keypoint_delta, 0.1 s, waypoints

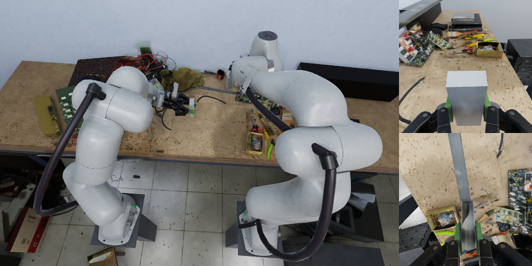R 248 831 685, -1 100 4, 35 -4 94, 23. L -10 952 688, 94 33 -8, -8 -2 -100, 42. Camera 1109, 2 87 49, 100 -2 0

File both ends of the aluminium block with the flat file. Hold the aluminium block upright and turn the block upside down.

R496459537500498514472501474 L522456508486506492489505411
